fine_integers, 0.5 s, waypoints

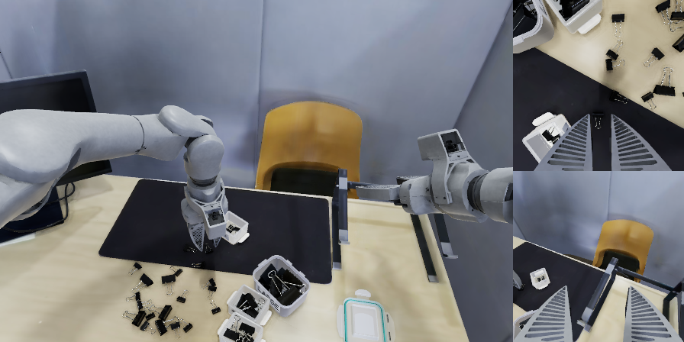R 595 -211 290, 70 32 -64, 42 -91 0, 88. L 596 163 49, 7 3 -100, -46 89 0, 27. Camera 20 12 800, 76 5 -65, 9 -100 3
59542,-21063,28985,-26305,-5772,-12308,8830,59598,16278,4870,-7263,29752,255,2724

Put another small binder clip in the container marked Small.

59517,-21040,28970,-26301,-5769,-12289,9020,60095,15883,2097,-7441,29770,302,2824
